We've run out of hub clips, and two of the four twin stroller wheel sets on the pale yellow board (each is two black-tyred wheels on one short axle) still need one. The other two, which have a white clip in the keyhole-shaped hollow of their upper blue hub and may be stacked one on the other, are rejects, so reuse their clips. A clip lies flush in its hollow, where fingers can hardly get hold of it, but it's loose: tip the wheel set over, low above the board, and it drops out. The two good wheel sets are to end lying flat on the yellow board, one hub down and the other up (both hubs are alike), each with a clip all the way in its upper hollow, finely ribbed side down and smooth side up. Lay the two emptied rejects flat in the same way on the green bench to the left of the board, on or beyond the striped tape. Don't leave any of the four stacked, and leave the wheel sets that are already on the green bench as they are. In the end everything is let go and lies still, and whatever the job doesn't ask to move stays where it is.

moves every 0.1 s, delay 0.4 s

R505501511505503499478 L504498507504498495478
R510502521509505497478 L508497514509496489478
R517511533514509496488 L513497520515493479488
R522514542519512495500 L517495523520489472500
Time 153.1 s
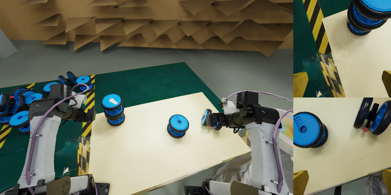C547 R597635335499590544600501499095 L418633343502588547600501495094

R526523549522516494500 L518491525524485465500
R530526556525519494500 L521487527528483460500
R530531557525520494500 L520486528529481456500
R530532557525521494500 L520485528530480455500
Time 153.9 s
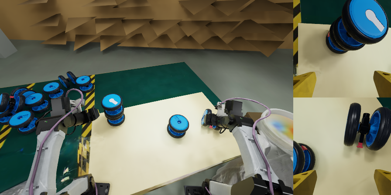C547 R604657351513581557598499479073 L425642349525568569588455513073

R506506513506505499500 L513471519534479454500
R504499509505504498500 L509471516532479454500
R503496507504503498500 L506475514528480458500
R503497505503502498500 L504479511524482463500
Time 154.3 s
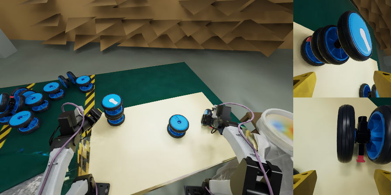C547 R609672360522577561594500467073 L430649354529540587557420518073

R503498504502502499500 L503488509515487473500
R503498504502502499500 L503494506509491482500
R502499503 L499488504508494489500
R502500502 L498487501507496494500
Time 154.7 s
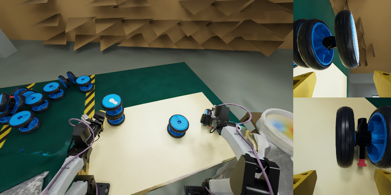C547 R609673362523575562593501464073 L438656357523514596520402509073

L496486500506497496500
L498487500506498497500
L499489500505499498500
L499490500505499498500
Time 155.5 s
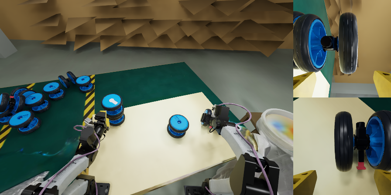C547 R610673363525573563593500463073 L439657359515503599501400503073

hold
hold
hold
hold
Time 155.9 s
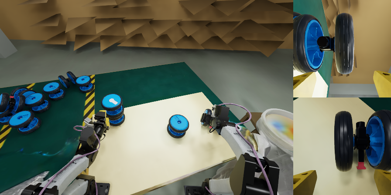C547 R610673363525573563593500463073 L439656359515501599501400501073

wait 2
R502502508502500499500 L501497502503500499500
R504504515504500499500 L502494505506500499500
R508513522504500499500 L503496511506500498500
R510519526504500499500 L504500516504500498500
R508519520501500500500 L505500519503500498500
R506516513500500500500 L507496521504500498500
R504504508 L507491522505501498500
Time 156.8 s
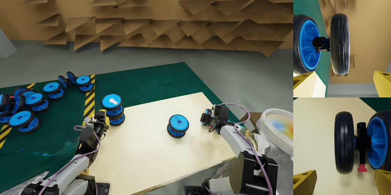C547 R610675365525573563593500463073 L440654360515498599500400498073

R504495506 L506491523504501498500
R503493505 L504491518
R503493504 L504491515502500499500
R503494504 L503492509
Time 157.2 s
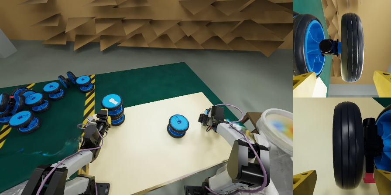C547 R612684370525575561593500463073 L441659365515500599499400500073

R503494503 L502493506
R503495503 L502497505
R502495503 L502499504
R501496502 L502498504
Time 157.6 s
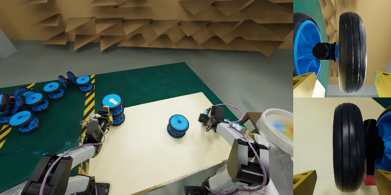C547 R612684370525574562593500463073 L441658370515498599498400498073

R500496502 L502498504
R500496502 L502499504
R500497502 L501501503
R500497502 L500501501
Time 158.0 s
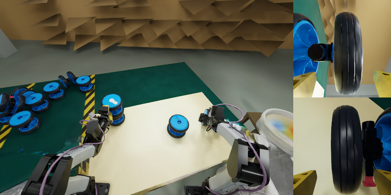C547 R612683370525574562593500462073 L442657371515498599498400498073

R500497502
R500497501
hold
hold
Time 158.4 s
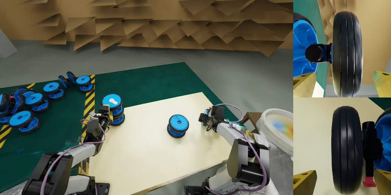C547 R612683371525574563593500462073 L442657372515498599498400498073

hold
R500500500500499500460 L500499500500500500460
R500500500500499500460 L500499500500500500460
R500500500500500500460 L500499500500500500460
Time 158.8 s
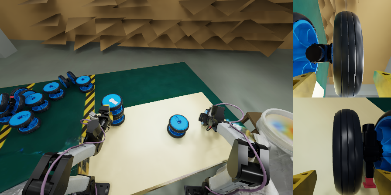C547 R612682371525573563593501463073 L442657372515498599498400498073

R499500500500500500467 L500503499499500501467
R499500500500500500468 L500503499499500501468
R499500500500500500468 L500503499499500501468
R499500500500500500468 L500503499499500501468
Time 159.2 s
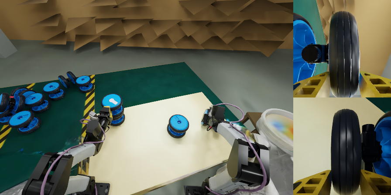C547 R613682371525573563593500463033 L442656372515497599498400497033

L500503499
L500503499
R500487501502500500490 L500504499497500501490
R501475503504500499490 L500505500495500501490
R500458503507500501490 L500499500495500501490
R498442504511500503490 L501494501495501501490
R499432497518501511490 L501487501496501501490
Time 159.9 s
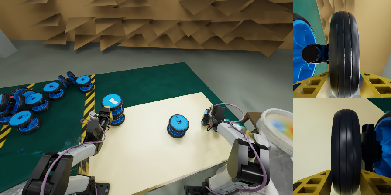C547 R613682371525573563593501463033 L442656372515497599498400497033

R501428490524502519490 L501480500499501500490
R506429478531503528490 L501475500502501500490
R507432471535503534490 L501470500506501499490
R504446464536502537490 L501471501508501499490
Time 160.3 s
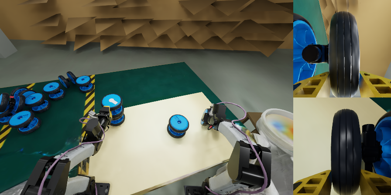C547 R611677370521575563593504464033 L442655372514501599499400501033

R501455464536500538490 L501473502509501499490
R499464464537498537490 L501473502509501498490
R500467464538497535490 L501473502509501498490
R501477464537497533490 L501473502509501498490
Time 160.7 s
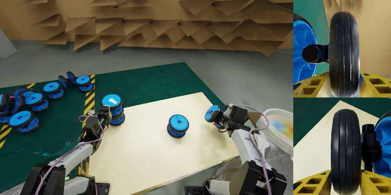C547 R616660361510561579583538460033 L442654371514506599499400506033

R502484464536497530490 L501473502509501498490
R500490466533497525490 L501473502509500498490
R499493467530497520490 L501474501509500498490
R497497475525496512490 L501476501509500499490
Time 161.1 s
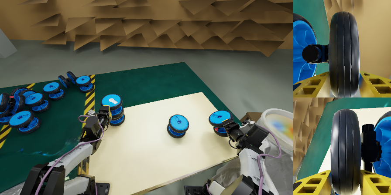C547 R622659345499540592553578467033 L442654371514506599500400506033

R497503481520496507490 L500480500508500499490
R495509488514496502490 L500484499507500499490
R495512492510497499490 L500487499505500499490
R495510496506498496490 L500491499504500499490
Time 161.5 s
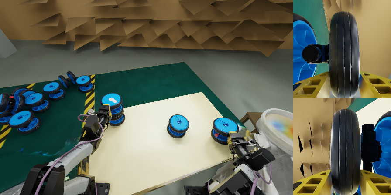C547 R626666333500516599517597484033 L442652372514505599499400505033

R496510498504498496490 L500496500
R496508498502499497490
R495509498501499500490 L500503500
R494504497 L500505500
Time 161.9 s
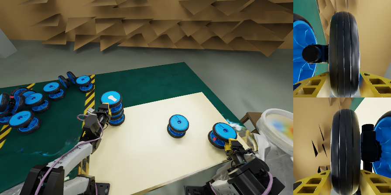C547 R627677329500508600500600492033 L442648372514499599498400499033

R495501498 L500505501
R495501498 L500505500
R495501498 L500505500
R495501498 L500505500
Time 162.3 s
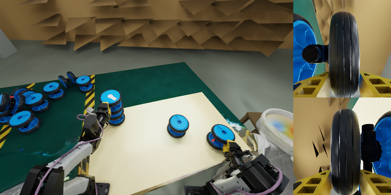C547 R627681329499508600498600492033 L442646372514496599498400497033

R495501498 L500505500
R495501498 L500505500
R496501498 L500505500
R498500499 L500505500
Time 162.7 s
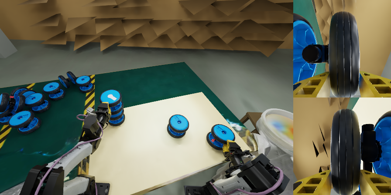C547 R626681329499508600498600492033 L442646372514496599498400497033

L500505500
L500505500
L500505500
L500505500
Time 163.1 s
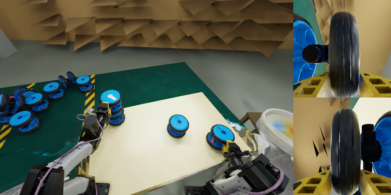C547 R626682328499507600499600493033 L442646372514496599498400497033

L500504500
L500504500
L500504500
L500504500
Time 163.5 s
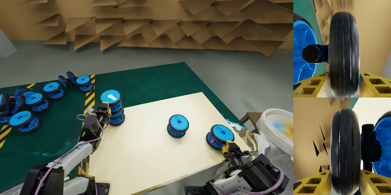C547 R625682328499507600498600493033 L442646372514496599498400497033

L500504500
L500504500
L500503500
L500503500
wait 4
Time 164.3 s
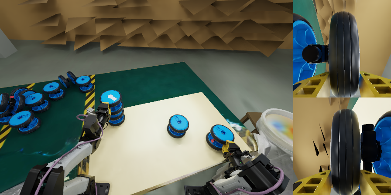C547 R625682328499507600498600493033 L442647372514497599498400498033

hold
R500500500500500500540 L506497496502504505490
R500500500500500500540 L511495492504508509490
R500500500501500498533 L519493484508515516490
R502500500501501497500 L525490476512520522490
R502504499 L530488467517525528490
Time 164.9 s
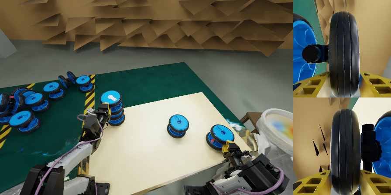C547 R625682328499507600498600493036 L442647372514498599498400498033

R501509498500500499500 L533486462521528532490
R499513496498500502500 L532494460523529535490
R498515494497500504500 L532502460523529536490
R497512492497500504500 L531515460523529536490
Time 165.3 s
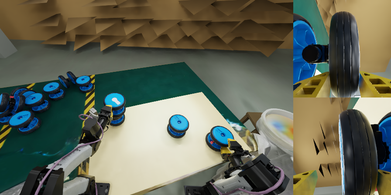C547 R625681328497506600500600494072 L447650368529500596511401496033

R497512491496500505500 L531523460523529536490
R496510490496500505500 L529533460523529536490
R495507490497500504500 L528538460523528536490
R495506490497500503500 L526541463526527535490
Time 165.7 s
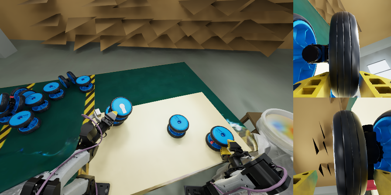C547 R625683327497507600499600493072 L456651358555499583536410475033

R494508490497500504500 L526544466528525534490
R493508490497500504500 L522542474531522532490
R493508490497500505500 L518540480534519531490
R493508490497499505500 L511529488539515528490
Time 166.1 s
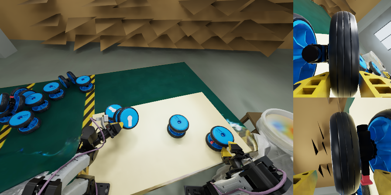C547 R626684324497508600498600492072 L464661348575508566552431449033

R493508490497499505500 L507518494543513526490
R493508490497499505500 L504509498546513524490
R494507491497499505500 L503505500546512523490
R495506491497500506500 L503503499546512522490
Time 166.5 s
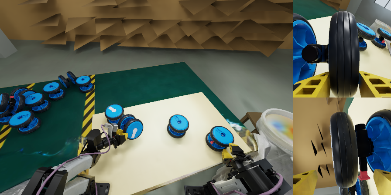C547 R626684322497510599498600490072 L470676340583521552556461427033

R495505491497500507500 L502502498545512522490
R496495494497500508500 L502504497542512522490
R498485496496501509500 L502507496538512523490
R503464502497501507500 L502506495531511520490
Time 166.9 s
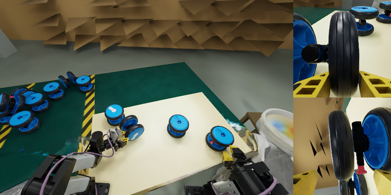C547 R625684319498512599497599488072 L472682339583524550551502414033

R508450506497501506500 L502504494524510518490
R511447511498501506500 L502497494516508513490
R513449514498502506500 L502490495510506509490
R509466513498501507500 L502482498509504504490
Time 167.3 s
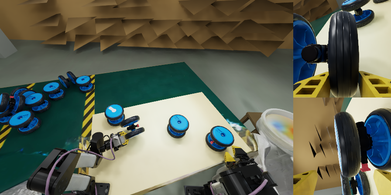C547 R626679317498513599496599487072 L472684339583524551538542418033

R508476511498501505500 L503478502508503501490
R506490507498501504500 L503485502505503501490
R503499504498502504500 L503491501503503501490
R502504502498502505500 L503494500501503501490
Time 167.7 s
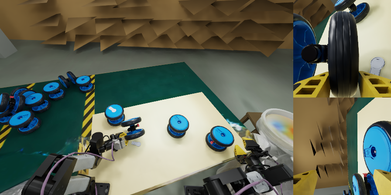C547 R630658320498512599502599488072 L472682337582526550527560425033

R502505502498502505500 L502496500
R502505502498502504500 L503495500
R502505502498502504500 L503493501502502500490
R501504502498501503500 L503493500503502500490
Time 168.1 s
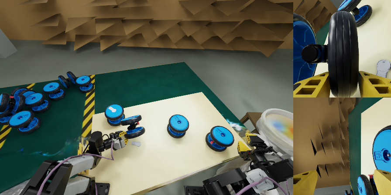C547 R632653322498512599502599488072 L472679338583524551526563427033

R501503501 L502495499
R501502501 L502498498
hold
hold
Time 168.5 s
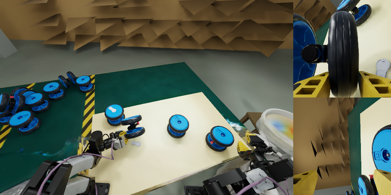C547 R632654322499513599500599487072 L472679338583525551526564427033

R500498500
hold
hold
hold
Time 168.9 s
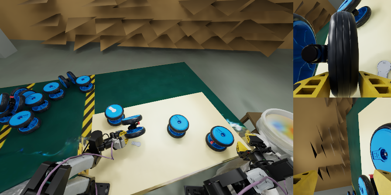C547 R632655322499514599497599486072 L473678338583524550525565428033

L499501499489498497490
L499503497478497494490
L496492497469493489490
L493483498462490485490
L483467505463486483490
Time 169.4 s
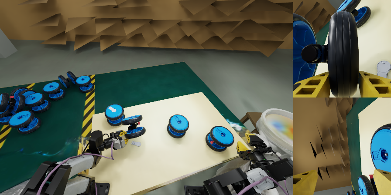C547 R632654322499514599498599486072 L473678338583524550525564427033

L474456512466483482490
L460452524470478483490
L452452530474476482490
L444459537476474480490
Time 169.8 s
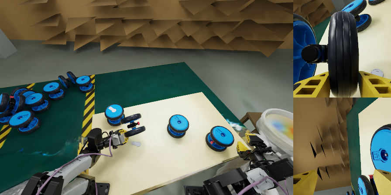C547 R632654322499514599498599486072 L472672338584526548534544417033

L438464541477471478490
L433470544479470475490
L430472547482469473490
L427478548484468471490
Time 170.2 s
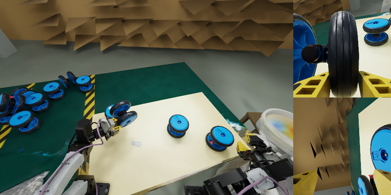C547 R632654322499514599498599486072 L459652347576521562558520422033

L424479550487467469490
L420480550491466468490
L417481551495465467490
L416484550498464466490
